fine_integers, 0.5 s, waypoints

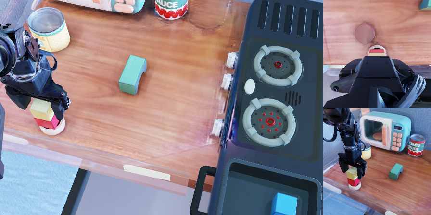R 250 118 69, 1 1 -100, 0 -100 -1, 56. Camera 8 -146 611, 47 14 -87, 28 -96 0
25026,11755,6899,-31362,-42,-141,5553

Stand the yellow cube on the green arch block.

25087,11665,6850,-31401,-54,-64,0
